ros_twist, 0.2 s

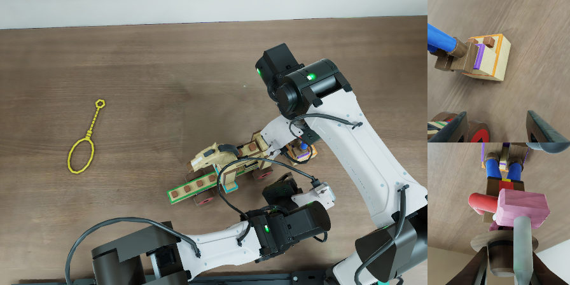R 324 -185 217, 22 -40 -89, 87 50 -1, 23. L 222 -159 89, 70 -37 -61, -70 -50 -51, 42. Camera 29 31 896, 35 -1 -94, -3 -100 0

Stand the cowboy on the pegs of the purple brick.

right_twist: {linear: {x: -0.001, y: 0.000, z: 0.000}, angular: {x: 0.00, y: 0.01, z: 0.00}}
right_gripper: {position: 0.000}
left_twist: {linear: {x: 0.000, y: 0.000, z: 0.000}, angular: {x: 0.00, y: 0.00, z: 0.00}}
left_gripper: {position: 0.043}
